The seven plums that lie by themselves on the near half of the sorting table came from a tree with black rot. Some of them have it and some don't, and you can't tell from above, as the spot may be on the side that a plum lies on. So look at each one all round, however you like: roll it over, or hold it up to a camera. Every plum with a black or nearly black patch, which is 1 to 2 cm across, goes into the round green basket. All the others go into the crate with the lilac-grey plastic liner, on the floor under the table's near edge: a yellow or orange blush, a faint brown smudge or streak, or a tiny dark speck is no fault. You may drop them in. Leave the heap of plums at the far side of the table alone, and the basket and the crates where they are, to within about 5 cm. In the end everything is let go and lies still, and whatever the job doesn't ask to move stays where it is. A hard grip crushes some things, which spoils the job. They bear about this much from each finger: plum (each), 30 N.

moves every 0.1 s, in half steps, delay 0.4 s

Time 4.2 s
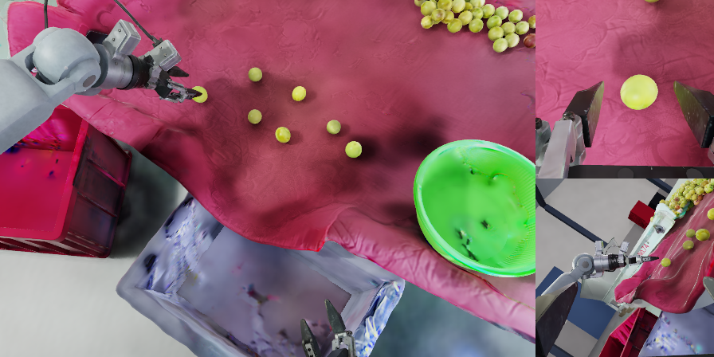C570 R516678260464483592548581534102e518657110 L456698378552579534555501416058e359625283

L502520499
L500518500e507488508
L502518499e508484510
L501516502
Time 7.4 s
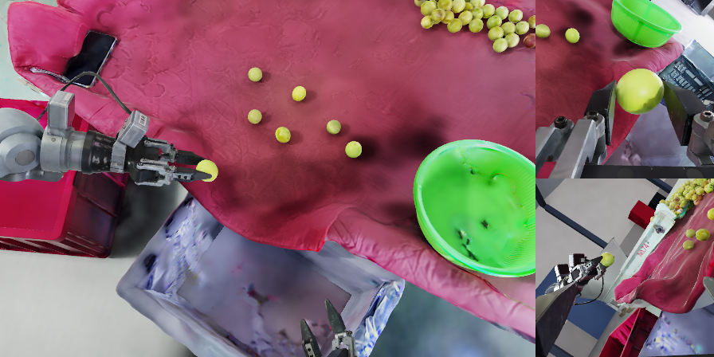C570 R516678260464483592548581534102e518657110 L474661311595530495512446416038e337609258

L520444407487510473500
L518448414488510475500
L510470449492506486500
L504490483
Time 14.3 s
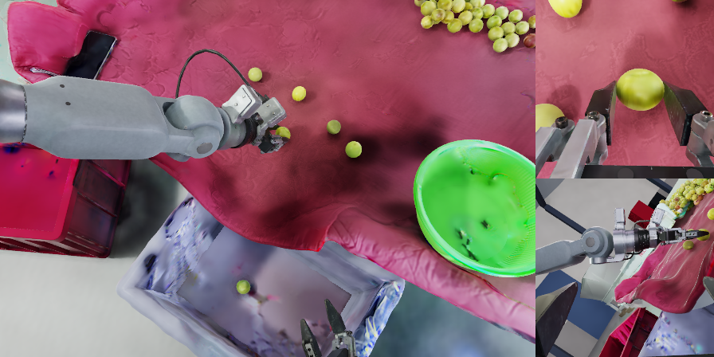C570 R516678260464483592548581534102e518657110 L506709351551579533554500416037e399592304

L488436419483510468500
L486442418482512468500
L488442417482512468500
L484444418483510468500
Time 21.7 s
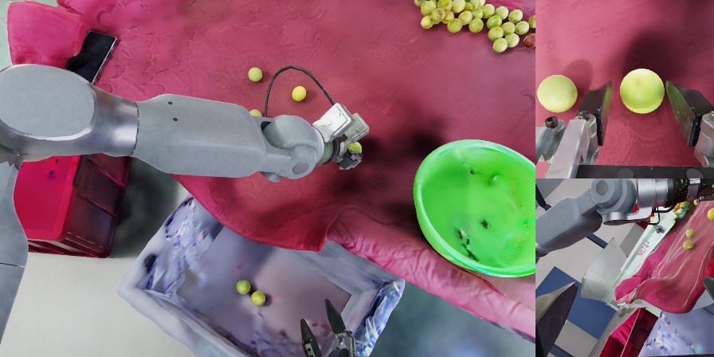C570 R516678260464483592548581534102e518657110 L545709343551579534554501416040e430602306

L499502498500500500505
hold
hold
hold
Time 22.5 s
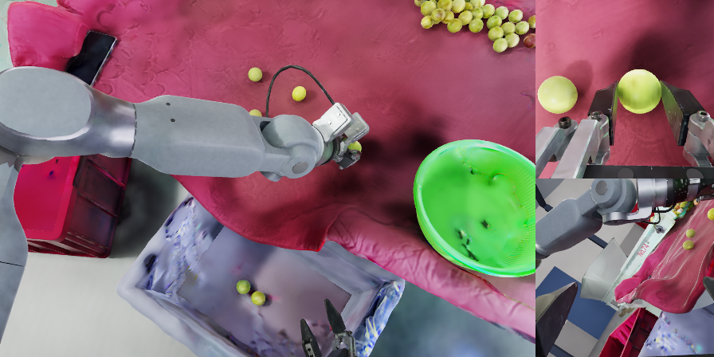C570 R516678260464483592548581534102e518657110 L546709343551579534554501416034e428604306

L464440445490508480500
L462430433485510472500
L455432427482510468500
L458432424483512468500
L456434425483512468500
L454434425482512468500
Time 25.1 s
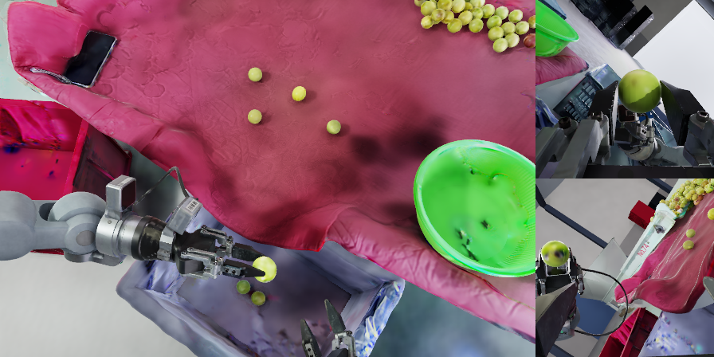C570 R516678260464483592548581534102e518657110 L498652270597494476479427434034e349609275

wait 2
L505506502503502503500e504500505
L521524509509506507500e519506523
L545546522518512513500e544514548
L571564535528514517500e568524566
L596570551535514519500e589536575
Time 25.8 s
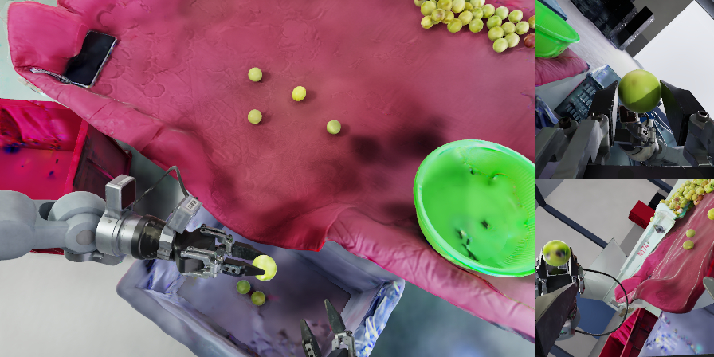C570 R516678260464483592548581534102e518657110 L498652271597494476479428434034e350609276

L622564563538512515500e608548576
L650550573538508511500e628560571
L674532579535502508500e642570559
L688508583531494503500e651576543
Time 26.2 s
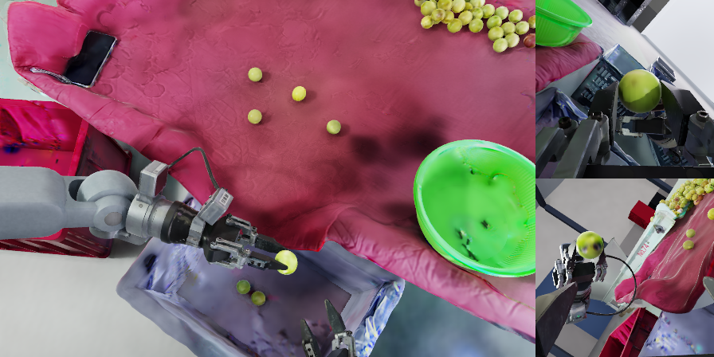C570 R516678260464483592548581534102e518657110 L509663275594508467480436425034e360613285

L691490579525488499500e650578524
L682478574518484497500e648576506
L666474565512480498500e639572488
L639476556504480499500e620562478
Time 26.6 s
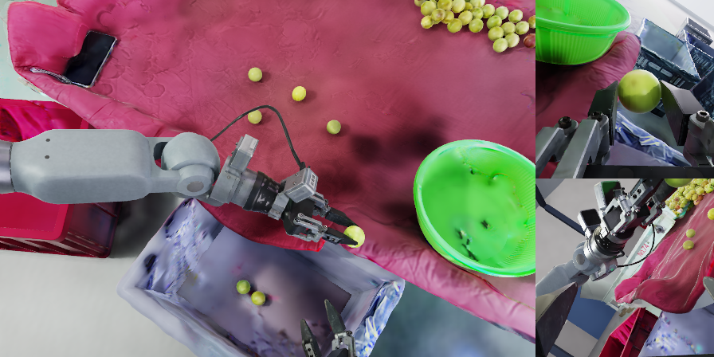C570 R516678260464483592548581534102e518657110 L541672287591525467480457412034e387625299

L609482544497482499500e599552473
L577492535496484500500e572538475
L543498522496490501500e540522482
L515502511e514510492
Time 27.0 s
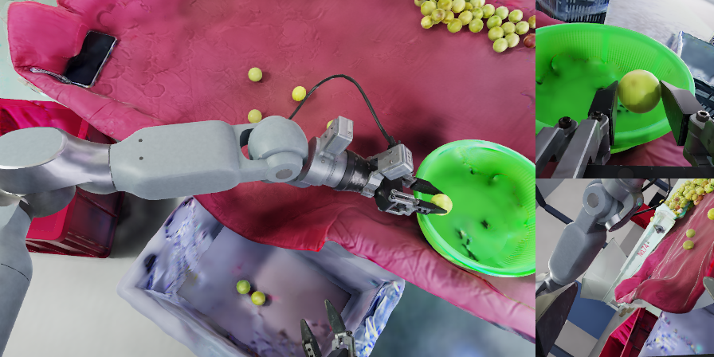C570 R516678260464483592548581534102e518657110 L576668299594528479489469406034e415639300

L502500510
L500502504
hold
hold
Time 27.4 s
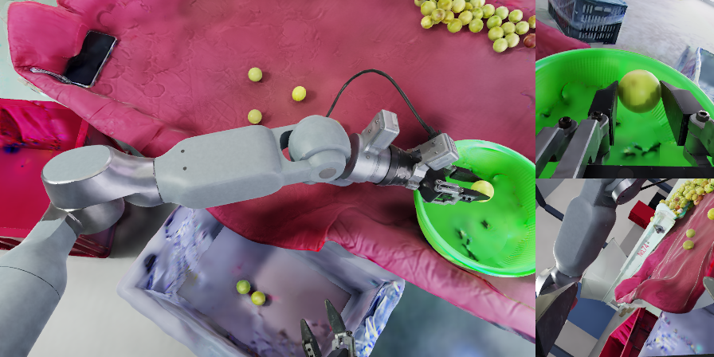C570 R516678260464483592548581534102e518657110 L590666304595528486496468406034e429646296

L499500503500498500524
L500496500500498500523
L484454491500500500517
L466414485500500500505
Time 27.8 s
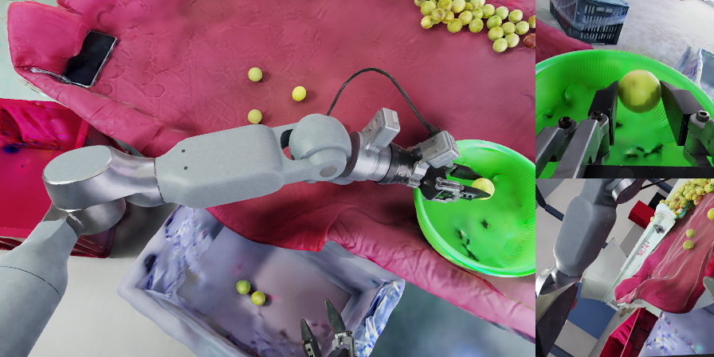C570 R516678260464483592548581534102e518657110 L590666305595528487497467406034e430646296

L477426490e473468519
L494468489e490478512
L500504496
hold
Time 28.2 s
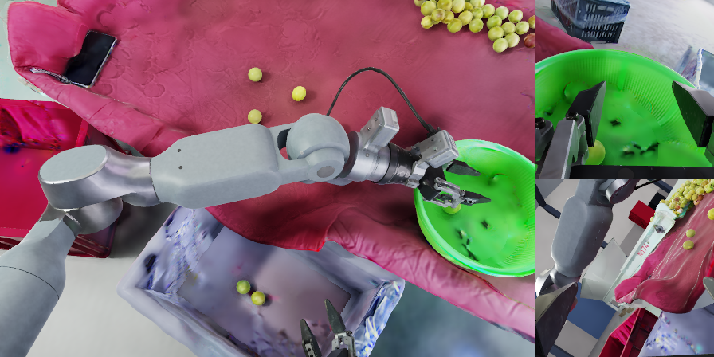C570 R516678260464483592548581534102e518657110 L589665304595529488498467406055e428646296

hold
hold
hold
hold
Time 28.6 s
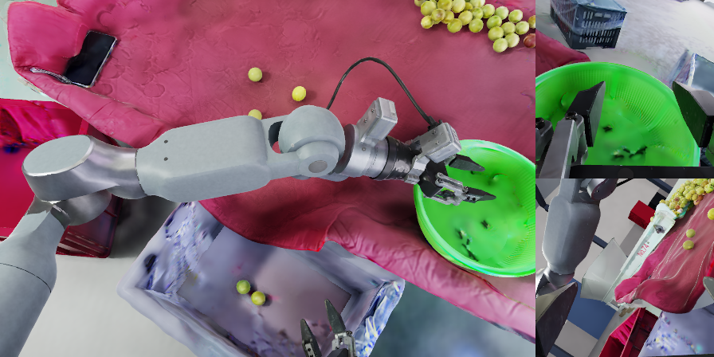C570 R516678260464483592548581534102e518657110 L586655303595528487497467406056e425641299

L495508508501498504500e495492504
L481536529504492516500e489468515
L454570560508486531500e477436528
L422594594513478544500e468408534
L386604629515470552500e458392531
L351602649517464556500e454384524
L323586659516462554500e450386515
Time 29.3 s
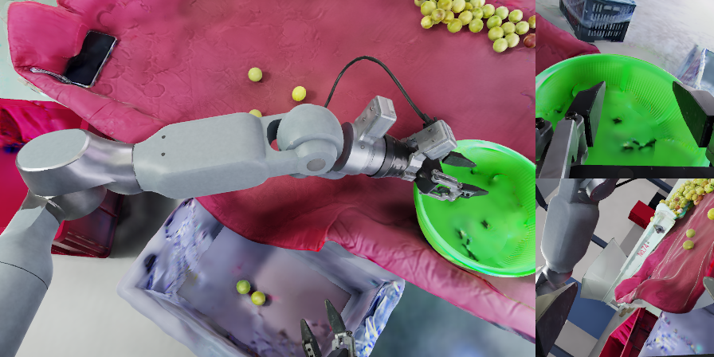C570 R516678260464483592548581534102e518657110 L584661307593536492504468405056e423636301

L317560644516464547500e453400505
L341536616512468538500e461422500
L399518566507482523500e478452498
L460506524504494509500e491480499
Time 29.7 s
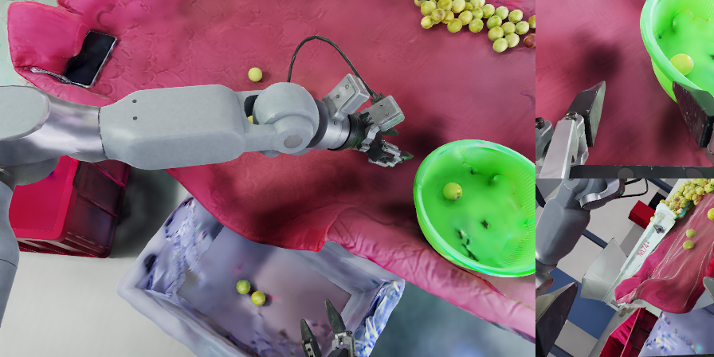C570 R516678260464483592548581534102e518657110 L558681334573566517536484408056e415616306

L491504504
L500502496
hold
hold
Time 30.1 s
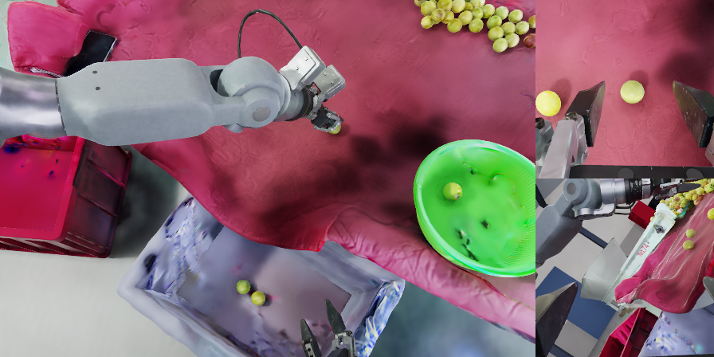C570 R516678260464483592548581534102e518657110 L532688354552578533554500416056e408602306

hold
L504512499
L504522500
L505530502
L503530503e520486501
L505528502e523480500
L503526507
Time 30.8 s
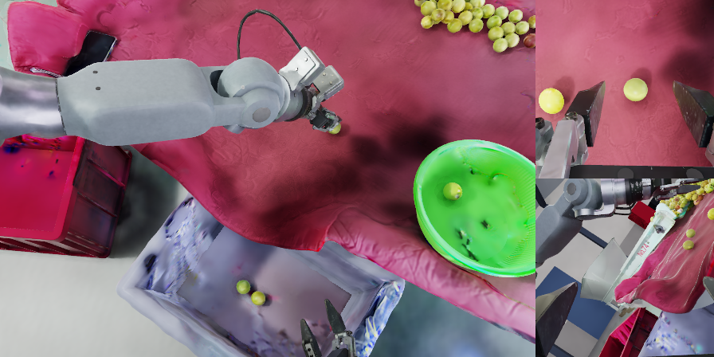C570 R516678260464483592548581534102e518657110 L531689355551579534554501416056e409602306

L503526507
L504528505
L503530503e517500500
L505530502e520496501
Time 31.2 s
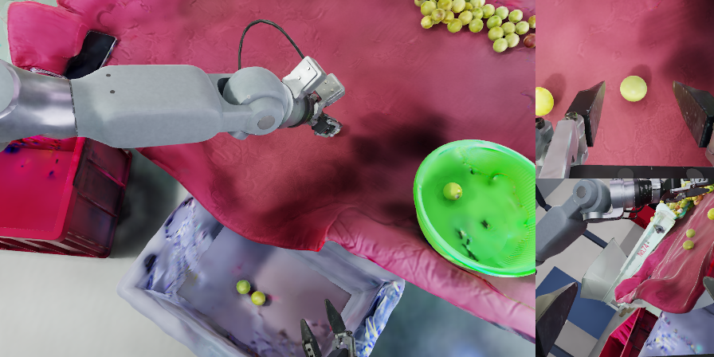C570 R516678260464483592548581534102e518657110 L533695355551579534554501416056e413601307

L502528506
L505526507
L504528505
L503530503
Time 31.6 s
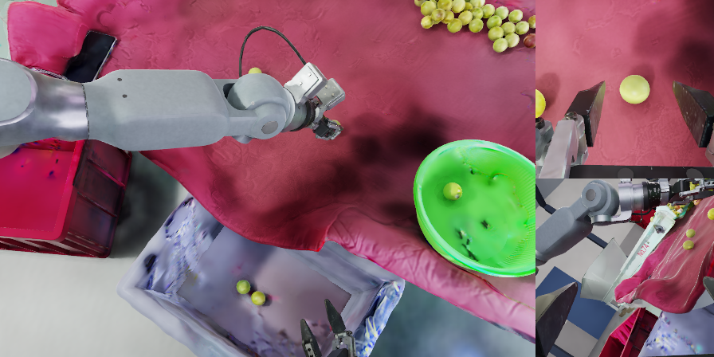C570 R516678260464483592548581534102e518657110 L534700355551579534554501416056e416603307

L504526505
L503524503
L503520503
L501518504499500498492
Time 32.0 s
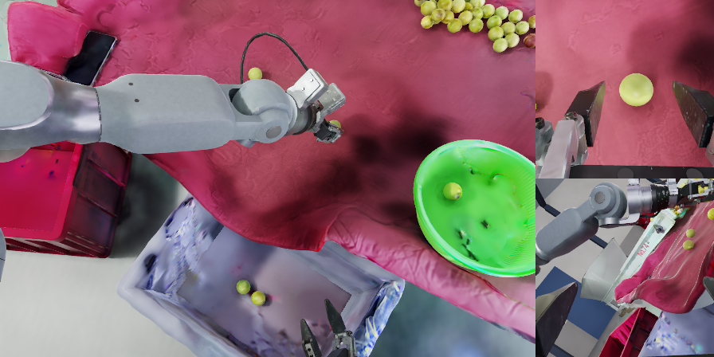C570 R516678260464483592548581534102e518657110 L534704356551579534554501416056e418604307

L501516504499500498492
L501518502500500500494e513502499
L503516501e513502499
L503506501500500500477
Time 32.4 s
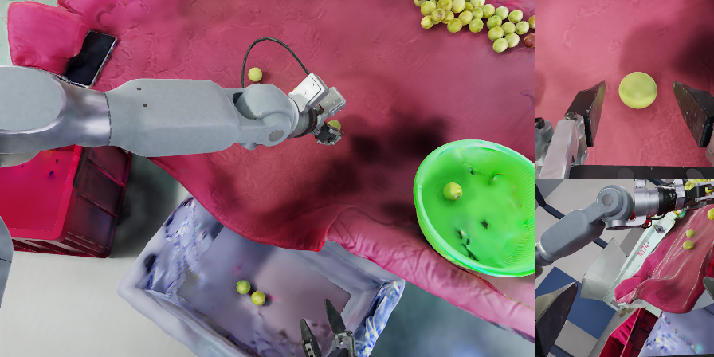C570 R516678260464483592548581534102e518657110 L535709357551579534554501416055e420607307

L501498504500500500477
L500498500500500500484
L500500500500500500494
L502500499500500500494
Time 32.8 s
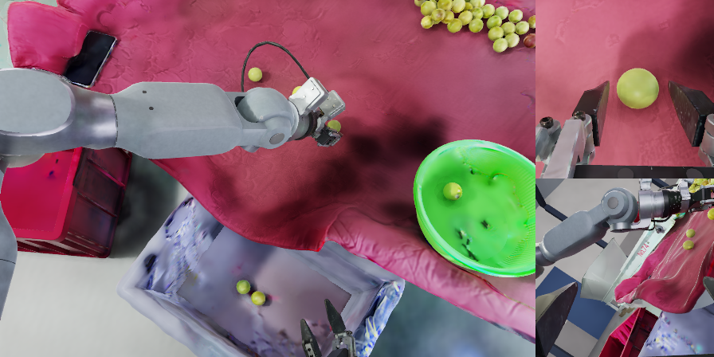C570 R516678260464483592548581534102e518657110 L536712357551579534554501416046e422607307

L502500499500500500494
L491478478496502495504
L481458456495504491500
L472438433491508482500
L471430413484510474500
L466432404482512470500
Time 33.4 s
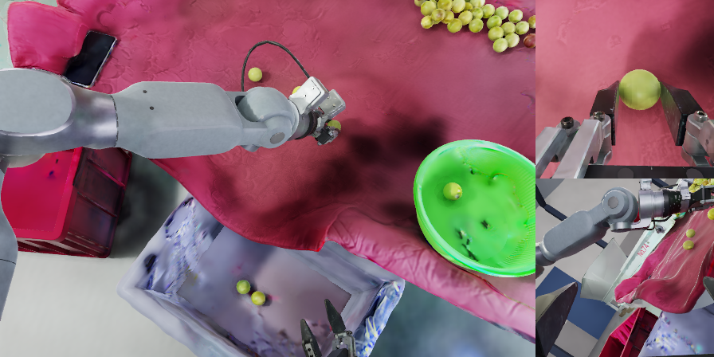C570 R516678260464483592548581534102e518657110 L536712357551579534554501416032e422607307

L469432401482514468500
L466436400482514468500
L464434407482512470500
L464434405482512470500
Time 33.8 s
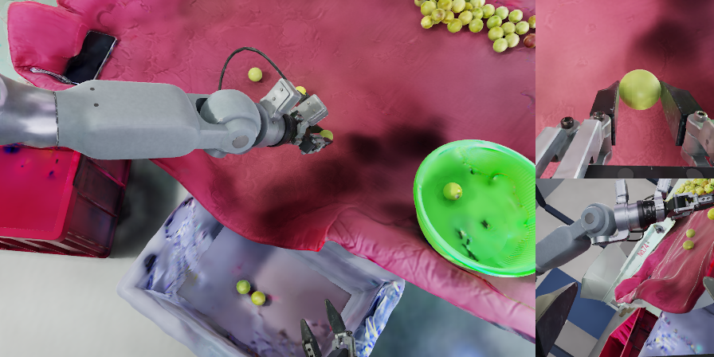C570 R516678260464483592548581534102e518657110 L529700344563573524549486414032e403602305

L464432407484512470500
L464434405482512470500
L462438405482512470500
L462440405482510470500
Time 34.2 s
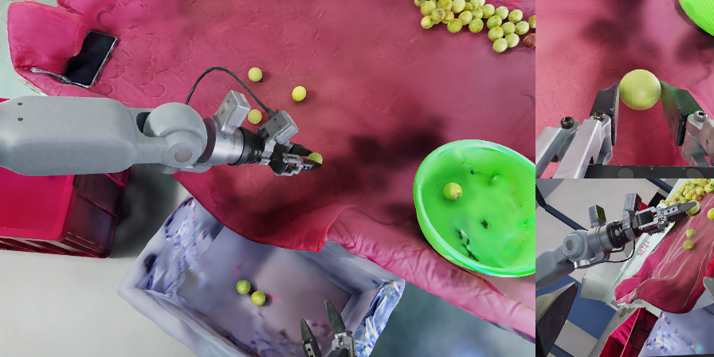C570 R516678260464483592548581534102e518657110 L522689327578562511538467414032e384602301

L460442406482510470500
L459442404482512470500
L458442407480512471500
L460442406480512471500
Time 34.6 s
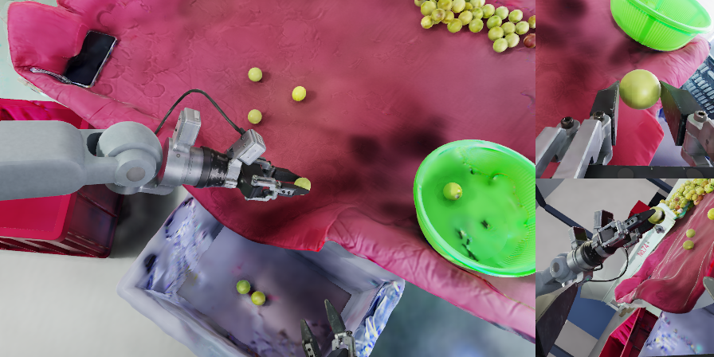C570 R516678260464483592548581534102e518657110 L513673307591541496520449417032e365604290

L460444406482512470500
L462448412483510472500
L463452420484508476500
L480472452491506486500
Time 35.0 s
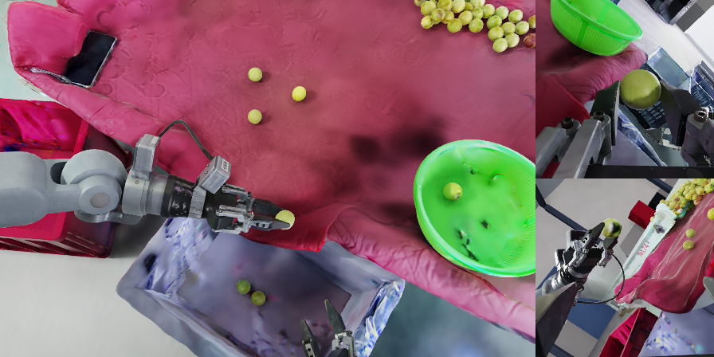C570 R516678260464483592548581534102e518657110 L506662290596522486503437422032e354606281

L494494483
hold
hold
hold
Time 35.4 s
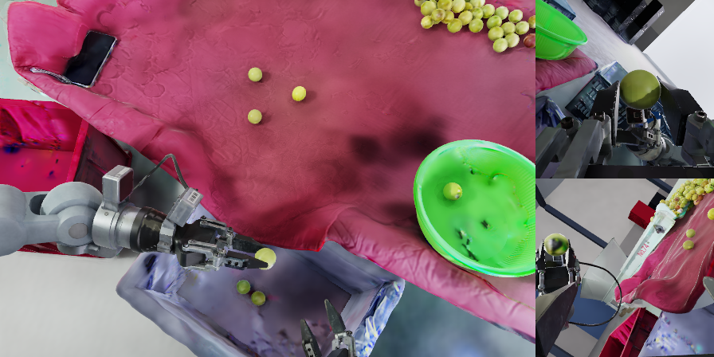C570 R516678260464483592548581534102e518657110 L498650272597499477483430431032e346608272

L504506505e504502505
L516520513504502505500e517504521
L536536527511504511500e535506540
L554552541518504514500e553510559
L575560555523504515500e572514571
